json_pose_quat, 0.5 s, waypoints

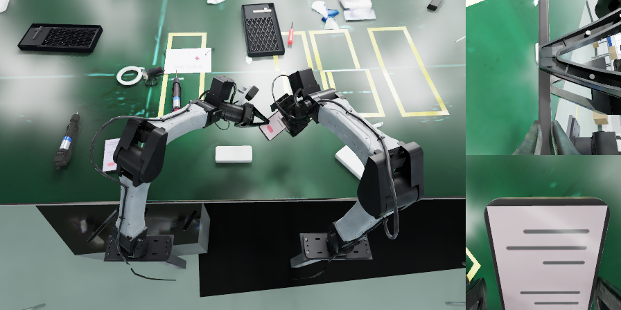R 389 -157 144, 42 27 -86, -64 -58 -50, 76. L 378 -100 144, -8 -93 -35, -42 -28 86, 8. Camera -113 -7 848, 46 2 -89, -1 -100 -2
{"right": {"position": [0.389, -0.157, 0.144], "rotation": [0.218, -0.878, 0.401, -0.142], "gripper": 0.076}, "left": {"position": [0.378, -0.100, 0.144], "rotation": [0.564, 0.796, -0.199, 0.092], "gripper": 0.008}}

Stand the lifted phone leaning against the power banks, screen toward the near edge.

{"right": {"position": [0.362, -0.181, 0.174], "rotation": [0.217, -0.879, 0.402, -0.138], "gripper": 0.086}, "left": {"position": [0.375, -0.084, 0.160], "rotation": [0.572, 0.789, -0.206, 0.091], "gripper": 0.000}}
